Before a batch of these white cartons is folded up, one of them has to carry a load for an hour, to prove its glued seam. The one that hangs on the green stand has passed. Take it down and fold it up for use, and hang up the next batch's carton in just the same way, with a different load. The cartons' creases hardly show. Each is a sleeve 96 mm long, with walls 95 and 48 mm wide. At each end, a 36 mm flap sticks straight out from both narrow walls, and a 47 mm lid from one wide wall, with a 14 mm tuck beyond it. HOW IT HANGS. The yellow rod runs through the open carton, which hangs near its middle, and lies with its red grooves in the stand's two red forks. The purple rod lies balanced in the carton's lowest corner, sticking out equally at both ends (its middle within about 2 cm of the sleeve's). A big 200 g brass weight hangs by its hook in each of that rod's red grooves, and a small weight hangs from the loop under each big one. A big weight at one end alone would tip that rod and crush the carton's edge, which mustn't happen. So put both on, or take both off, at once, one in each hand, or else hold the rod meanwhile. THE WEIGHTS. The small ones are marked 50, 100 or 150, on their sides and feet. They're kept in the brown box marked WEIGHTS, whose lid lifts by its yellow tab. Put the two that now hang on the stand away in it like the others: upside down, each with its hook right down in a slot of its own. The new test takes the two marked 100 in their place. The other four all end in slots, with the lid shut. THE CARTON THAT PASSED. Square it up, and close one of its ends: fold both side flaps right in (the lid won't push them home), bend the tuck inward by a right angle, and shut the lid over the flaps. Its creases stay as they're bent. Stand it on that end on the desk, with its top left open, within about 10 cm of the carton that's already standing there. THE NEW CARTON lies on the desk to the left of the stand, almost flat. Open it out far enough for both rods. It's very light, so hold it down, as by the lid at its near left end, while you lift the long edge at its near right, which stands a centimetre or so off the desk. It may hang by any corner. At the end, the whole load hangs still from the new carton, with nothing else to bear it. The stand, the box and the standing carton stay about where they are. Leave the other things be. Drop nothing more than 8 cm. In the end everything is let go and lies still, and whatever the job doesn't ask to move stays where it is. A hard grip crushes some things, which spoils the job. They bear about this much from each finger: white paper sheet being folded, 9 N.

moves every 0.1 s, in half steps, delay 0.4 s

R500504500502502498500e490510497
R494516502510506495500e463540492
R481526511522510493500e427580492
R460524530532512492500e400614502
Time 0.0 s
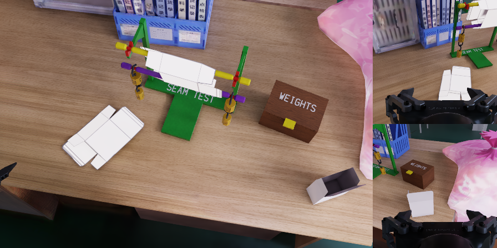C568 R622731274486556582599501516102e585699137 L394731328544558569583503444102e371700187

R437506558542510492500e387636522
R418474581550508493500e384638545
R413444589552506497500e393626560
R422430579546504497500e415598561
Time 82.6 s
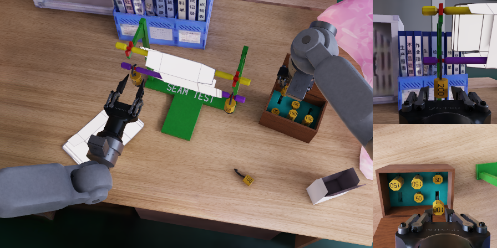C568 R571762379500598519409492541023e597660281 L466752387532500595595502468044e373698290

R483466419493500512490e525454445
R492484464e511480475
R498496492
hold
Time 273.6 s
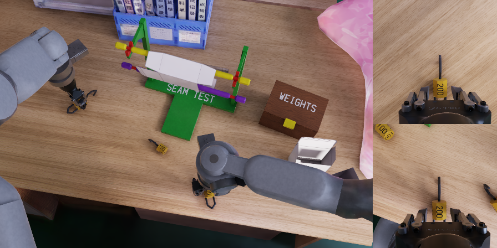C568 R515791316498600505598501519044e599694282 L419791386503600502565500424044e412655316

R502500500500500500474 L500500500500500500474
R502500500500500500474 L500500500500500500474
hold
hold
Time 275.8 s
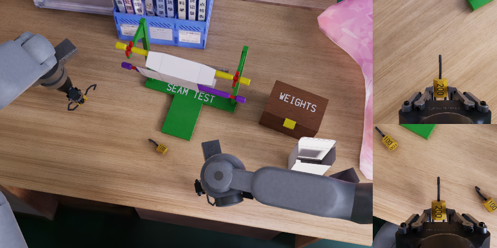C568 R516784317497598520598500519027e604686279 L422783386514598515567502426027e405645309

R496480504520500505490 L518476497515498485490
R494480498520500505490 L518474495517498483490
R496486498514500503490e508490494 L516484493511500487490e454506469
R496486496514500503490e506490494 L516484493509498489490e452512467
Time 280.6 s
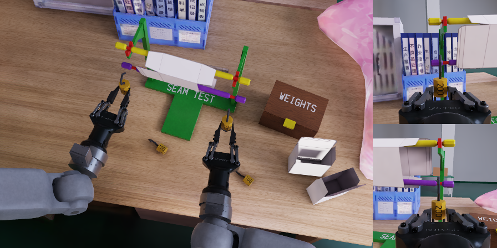C568 R527749352518503598598497482027e600739250 L460749378535503594594504465027e371682290

R503494512504504502490 L510492499506498498490
R501488512506504502490e477530477 L510494499506498498490e502526498
R501490512506504502490e474536467 L512494499506498498490e498530494
R504498508504504504490 L506494500504498498490
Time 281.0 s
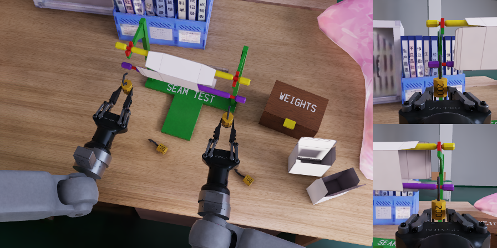C568 R528749354519500598598497481027e597743246 L461748378534500594594503466027e371686290

R503494510 L508494502504498498490
R501490510504502502490e479522479 L508494500506498498490
R498490508e479522479 L508496500e500516496
L504498502e495512490
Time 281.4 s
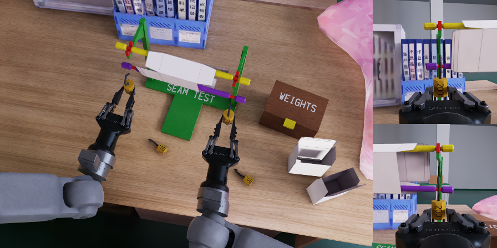C568 R528747355522497598598498478027e594747243 L463748378532497595595503468027e372690291

R500496502 L500496502
R498494502 L502496502
R498496502
hold
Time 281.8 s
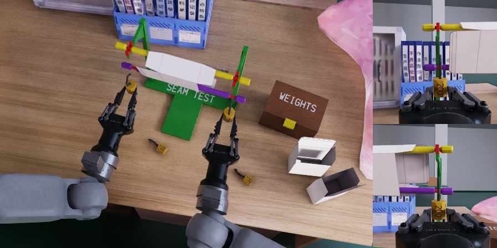C568 R528747356523495597597498477027e592750240 L464747378531495595595502469027e372692291

hold
hold
hold
hold
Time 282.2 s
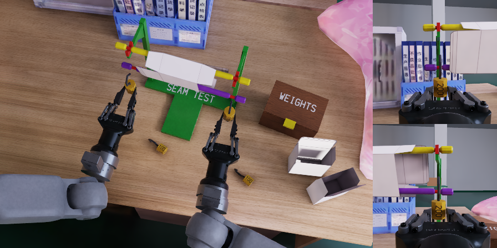C568 R528746357523495597597499477027e592750241 L464747378531494595595503469027e372692291

hold
R501502510 L503498510
R501502518 L505498518
R503502522 L503494522
R503498514e483516485 L501496516e493510490
R505500512e483518479 L501498514e493514488
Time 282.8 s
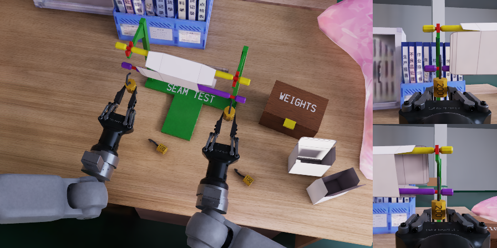C568 R528746357522495597597499478027e591750241 L464747378532494595595503469027e372692291

R507508512 L499502514
R509504516 L501500516
R505500512 L503502512
R505500510e489508491 L501502510
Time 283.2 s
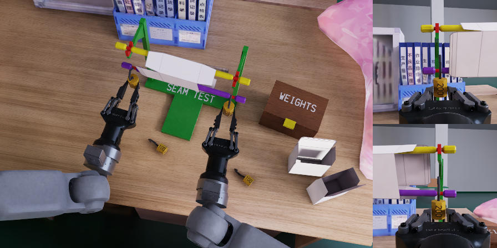C568 R528746360522495597598499478027e589751240 L466746382532494595595503468027e373693291

R503504510e487512487 L501504510e495516490
R506512508 L503504510e495518488
R504510508 L498508508
R504506508 L498506508
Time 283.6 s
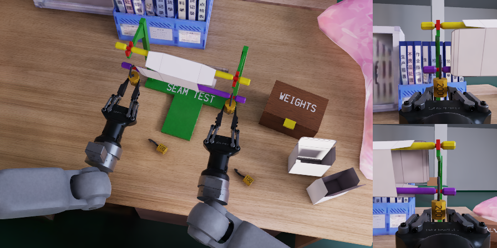C568 R529746363522494597598499478027e588753239 L466747384531494595595503469027e373695291

R502506508 L500506508
R504506508 L500506508
R502506504 L500508504e495514490
R502506502e493506490 L500508502e495518486
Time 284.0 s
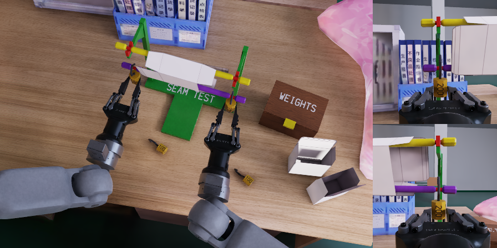C568 R530748364522495597597499477027e587754238 L467748385531494595595503469027e373698290

R500508502e491508490 L496510500
R502512500 L494508502
R502512500 L498510502
R500508500 L500508500
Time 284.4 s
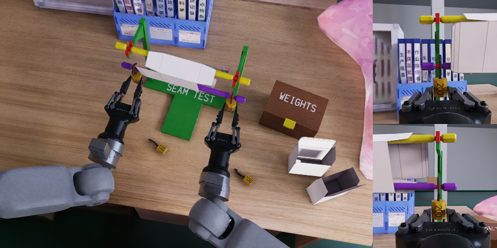C568 R530749365522495597597499478027e586754238 L467750386532494595595502468027e374699290

R500506500 L500504500e495510490
Le493508488
L496500500
L496500500
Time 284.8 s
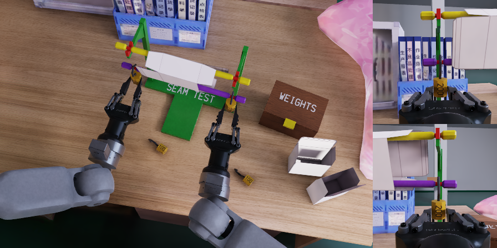C568 R530751365523495597597499477027e586755237 L467751387531494595595503469027e374701289

hold
hold
hold
hold
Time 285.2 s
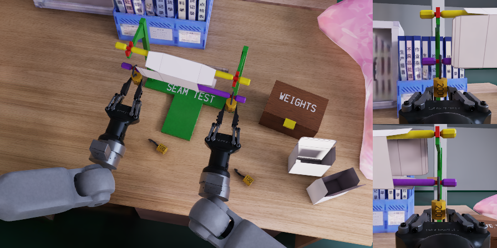C568 R530752365523495597597499477027e585755237 L467752386531494595595503469027e373702289

hold
R500500500500500500518 L500500500500500500518
R500500500500500500518 L500500500500500500518
R500500500500500500515 L500500500500500500516
R500502500500500500505 L500504500498500500505
L500504500
L500502498
hold
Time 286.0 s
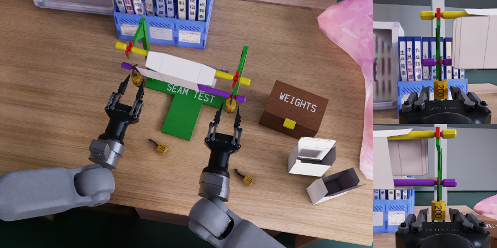C568 R530751365523495597597499477043e585755237 L467751387531494595595502469043e373702289

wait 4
R497500488 L495500488
R495500478 L491502478
R494502472 L490504472
R497502474 L492504470
R497502474 L492502470
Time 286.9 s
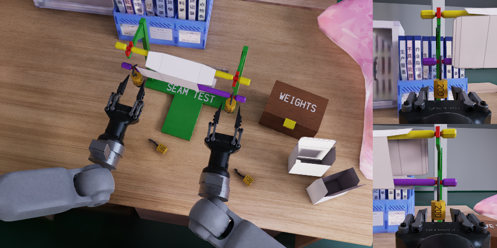C568 R530752365523494597597499477043e586755236 L466751386531494595595502469044e373702288

R497500474 L492504468e487506477
R502506472492496498500 L502510472488498503500e485502479
R508510471482490499500e532490464 L513514477474496505500
R511504477484490499500e530490468 L519500483478498503500
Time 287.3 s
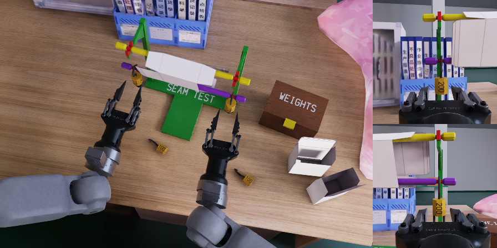C568 R528752360522494597597500478043e586755234 L464752381531494595595503469044e371701285

R515500479484490501500 L519498481478496501500
R513508479480488501500 L517508479472494504500
R515500483484490499500 L521500483480498503500
R513500483484490499500 L517500485480496503500
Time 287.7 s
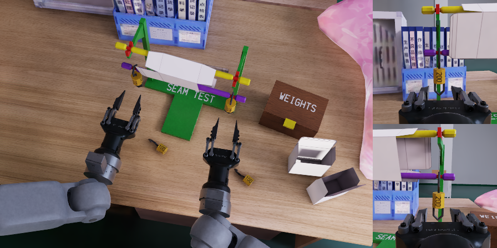C568 R528754355517503598598497483043e591754229 L465755376529508595596502471044e369700283

R513504481480488499500 L515510481472494504500
R513498485484490499500 L523498483480498501500
R515494487484490499500 L519498485480498503500
R515502483480488499500 L517508481472494506500
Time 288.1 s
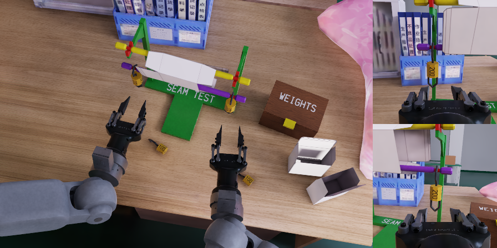C568 R530757351509518598600495492043e598750225 L466759372523527593597501476044e369698284

R515494487486490499500 L519498487480496503500
R513498487486490499500e542458508 L521500485480496501500
R513504483480488499500e549448513 L515510481474494503500
R515498487484490497500 L519500489482496503500
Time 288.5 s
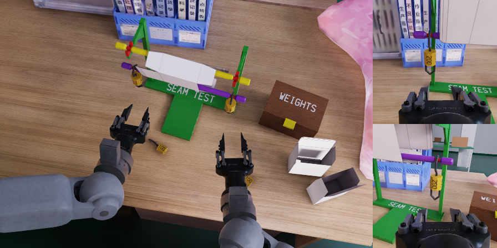C568 R532760347500533594600494502043e605745224 L469761368519546587598499479044e370697286

R513496487486490497500 L515502489480494503500
R513504483480486497500 L513512485474492503500
R515498489486490497500e541440520 L514502495482492501500
R518498493486490495500e544432528 L512506493480490501500
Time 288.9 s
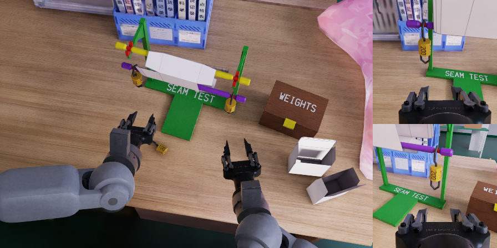C568 R534761344493545589599495510043e612737225 L473762364515559579598498483044e374698292

R515508485480486493500 L511514487474486499500e534486538
R516502491486490495500 L510506495482488499500e528480532
R516504491486490495500e525448521 L506508498482486501500
R515512485480488493500e528436528 L509518487476482499500
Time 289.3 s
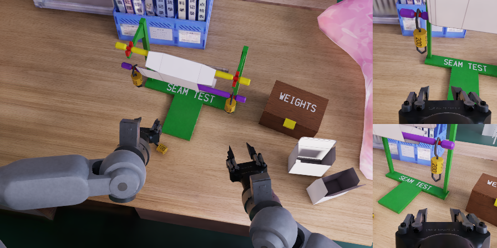C568 R535764340486558580598496520043e618729227 L475766359509573567599498489044e380698297

R522506495485492491500 L510508497484486497500
R516508495483490491500 L506512498484482497500e528476526
R513518485477484491500e527398547 L508518492480476497500e534470532
R520506497487490491500 L506510500488484499500
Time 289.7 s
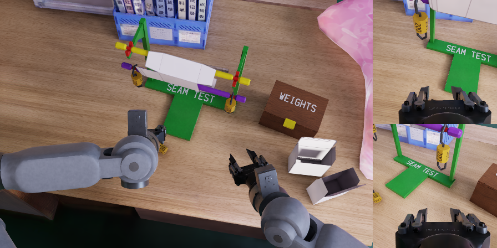C568 R536766336481569570595496530043e623718231 L477769356503584554600496500044e386695303

R526508499487492489500 L502514500486482499500
R515520485479486489500 L506520492482474495500e527482521
R516508497487490491500 L508512500488480497500e521472519
R516508499487490489500e492408544 L500512502490480499500
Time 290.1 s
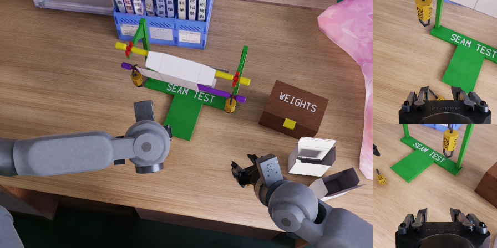C568 R538769334479578559592496538043e627704238 L479771354499590544599495513044e391693309

R509520487479486489500e481386561 L504518496486472495500
R516508499487490489500 L504514498490480497500
R518508501489490489500 L502514500492482496500e512494507
R510516491483486489500e465418548 L504518494488476495500e512496507
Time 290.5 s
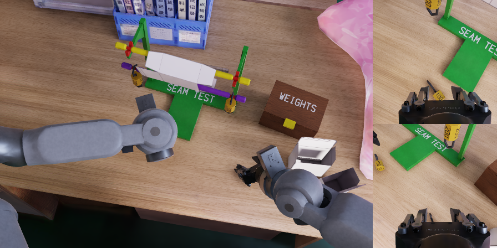C568 R539773330478586546588497547043e627688246 L480774351495594534596495529044e395690311

R514514497485488489500e461416550 L502514500490478497500
R516510501489490489500 L504512502492480496500
R512512495489492489500 L504514498492480496500
R508512494487490491500e454440541 L502514498492480496500
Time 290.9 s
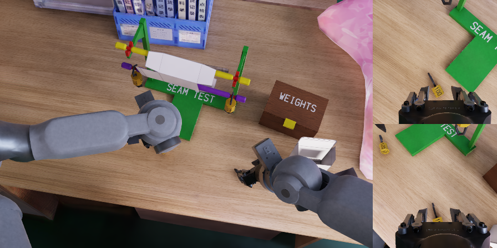C568 R540776328481592533583497556043e623672255 L481778349494597524590494544044e398691313

R508510496490490493500e454444537 L502512498492484496500
R514508503493494490500 L502510498494486496500
R508508500492494492500 L504510498494486496500
R504508496492494494500e457462526 L504510498494488498500e506526498
